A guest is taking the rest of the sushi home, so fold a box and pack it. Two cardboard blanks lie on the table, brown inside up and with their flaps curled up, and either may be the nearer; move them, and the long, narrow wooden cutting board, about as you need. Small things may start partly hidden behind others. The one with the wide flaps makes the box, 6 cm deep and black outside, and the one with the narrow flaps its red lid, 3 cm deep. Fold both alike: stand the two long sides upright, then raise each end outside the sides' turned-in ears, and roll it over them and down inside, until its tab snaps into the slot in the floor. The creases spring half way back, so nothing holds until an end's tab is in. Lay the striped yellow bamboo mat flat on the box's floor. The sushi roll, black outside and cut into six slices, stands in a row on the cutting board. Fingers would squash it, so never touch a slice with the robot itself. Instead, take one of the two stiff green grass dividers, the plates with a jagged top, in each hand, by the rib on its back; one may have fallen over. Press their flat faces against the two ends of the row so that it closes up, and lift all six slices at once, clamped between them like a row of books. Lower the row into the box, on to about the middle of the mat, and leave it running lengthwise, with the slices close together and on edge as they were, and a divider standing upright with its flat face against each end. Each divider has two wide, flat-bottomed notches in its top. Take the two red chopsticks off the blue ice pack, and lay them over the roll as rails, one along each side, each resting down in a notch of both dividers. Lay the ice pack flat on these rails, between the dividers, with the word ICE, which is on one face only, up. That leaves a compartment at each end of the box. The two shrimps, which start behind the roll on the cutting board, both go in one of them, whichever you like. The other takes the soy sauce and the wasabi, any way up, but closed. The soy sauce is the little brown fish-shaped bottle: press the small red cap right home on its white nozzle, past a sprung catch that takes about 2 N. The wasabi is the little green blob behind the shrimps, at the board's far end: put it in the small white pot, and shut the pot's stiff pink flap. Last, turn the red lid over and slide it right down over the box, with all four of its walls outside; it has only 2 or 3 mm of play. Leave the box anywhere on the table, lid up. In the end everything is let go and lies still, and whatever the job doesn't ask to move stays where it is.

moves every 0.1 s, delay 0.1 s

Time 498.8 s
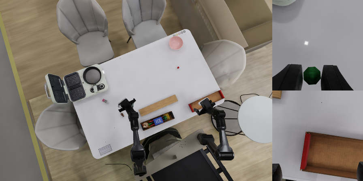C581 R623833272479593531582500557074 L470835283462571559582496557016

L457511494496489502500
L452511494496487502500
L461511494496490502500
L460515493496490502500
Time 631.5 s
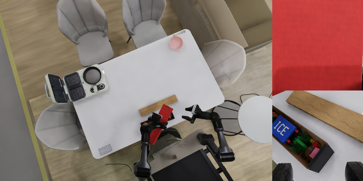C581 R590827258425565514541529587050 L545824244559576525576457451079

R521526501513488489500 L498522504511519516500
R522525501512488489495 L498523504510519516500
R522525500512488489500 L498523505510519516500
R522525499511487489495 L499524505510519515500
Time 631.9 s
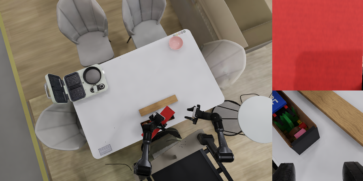C581 R596833257431571515528507596044 L546830243553582520569472433079

R522525498511486489500 L500524506511520515500
R508526496506491493500 L500524506511519514500
R495527494501496496500 L500523507510517513500
R489525496498501498500 L500521508509514511500
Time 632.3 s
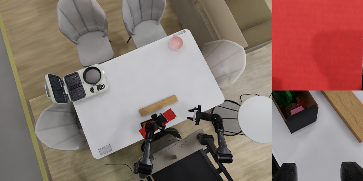C581 R600838255436575515513491599041 L547835242547587515555484418079

R491519499497503499500 L499517508507509508500
R492516501496504500500 L500516508507507507500
R493515500496504500500 L500515508506507507500
R493516499495504500500 L501516507506507507500
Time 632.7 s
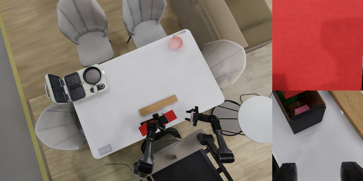C581 R597842254436576515511489599041 L548839242544589513547490412079

R494516500495504500500 L500517507506507506500
R494515500495504500500 L500515508506506506500
R494515500495504500500 L500515507506506506500
R495515500495504499500 L500515506505506506500
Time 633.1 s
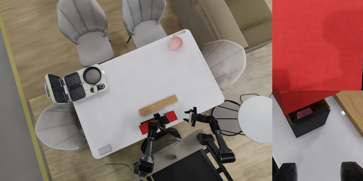C581 R595844253436575515511489599041 L549841242542590512542493409079

R496515501495504499500 L499514507505505506500
R498513502495504499500 L498512507505504505500
R500512502495504499500 L497509507505502504500
R501511502494504499500 L496507507505502504500
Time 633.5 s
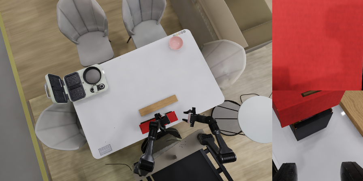C581 R593845252436575516511488599041 L550843242541591511538494408079

R501511502494504499500 L496507507505501504500
R501511502495504499500 L496507507505501504500
R501511502495504499500 L497507507505501504500
R501511502495504499500 L497507506505501503500
R502511502495503499500 L496507506504501503500
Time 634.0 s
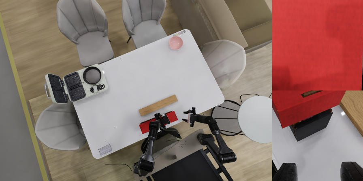C581 R593845252435575516511489599041 L550843242541591511538495407079

R502511502495503498500 L496507506504501503500
R502511502495503498500 L496507506504501503500
R502510502494504499500 L496507506504501503500
R502510502495503498500 L496506506504501503500
R502511502495503498500 L496507506504501503500
R502511502495503498500 L496507506504501503500
R502510502495503498500 L496506506504501503500
R502511502495503498500 L496506506504501503500
R502511502495503498500 L496507506504501503500
R502510502495503498500 L496507506504501503500
R502510503495503498500 L496506506504501503500
R502511503495503498500 L496507506504501503500
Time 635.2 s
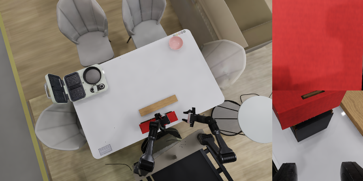C581 R592845252435574516512489599041 L550844242541591511537495407079

R502511503495503498500 L496507506504501503500
R502510503495503498500 L496507506504501503500
R502510503495503498500 L496507506504501503500
R502511503495503498500 L496507506504501503500
R502511503495503498500 L497506506504500503500
R502510503495503498500 L498504504502500503500
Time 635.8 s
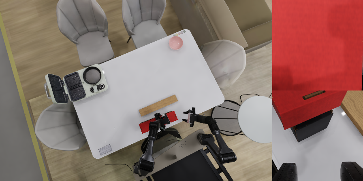C581 R592845252435575516512489599041 L550844242540591512537496407079

R502510503496503498500 L499502502
R502510503496503498500
R503510503496503498500
R503511502495503498500
